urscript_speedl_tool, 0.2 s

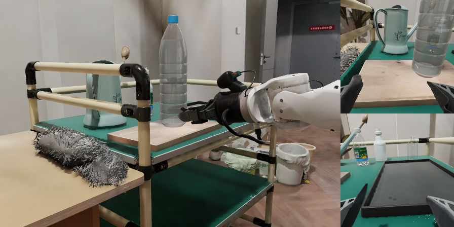R 317 180 1059, -75 13 65, 66 6 75, 86. L 61 145 735, -68 23 70, 71 -6 71, 85. Camera 262, 0 19 98, 100 0 0

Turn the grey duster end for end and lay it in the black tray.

speedl(in_tool([0.000, 0.000, 0.000, 0.00, 0.00, 0.00]), a=5) # right
rq_move(0) # right
speedl(in_tool([0.017, -0.084, -0.048, -0.01, -0.10, -0.02]), a=5) # left
rq_move(2) # left
